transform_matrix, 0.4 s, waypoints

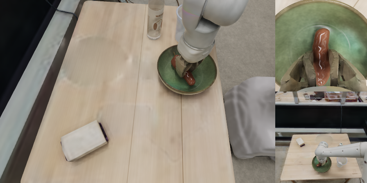R 472 -19 43, 1 1 -100, 85 53 1, 30. Camera 614 338 554, 3 -46 -89, -100 -7 0
matrix: -0.527 0.850 0.009 0.472 0.850 0.527 0.007 -0.019 0.002 0.011 -1.000 0.043; gripper: 0.030

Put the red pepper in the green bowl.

matrix: -0.527 0.850 0.003 0.470 0.850 0.527 0.002 -0.019 0.000 0.003 -1.000 0.033; gripper: 0.062
